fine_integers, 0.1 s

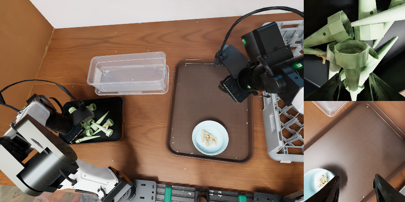R 318 -63 211, 35 37 -86, 72 -69 -1, 40. L 182 470 46, -1 0 -100, -59 -81 1, 34. Camera 40 24 754, 37 22 -91, 10 -98 -19
31829,-6263,21088,-26135,-11043,-7118,4019,18178,47002,4566,29856,-9688,-152,3365

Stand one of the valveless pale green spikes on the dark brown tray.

31815,-6270,21068,-26135,-11019,-7117,4019,18278,46919,4248,29812,-9756,-188,3400
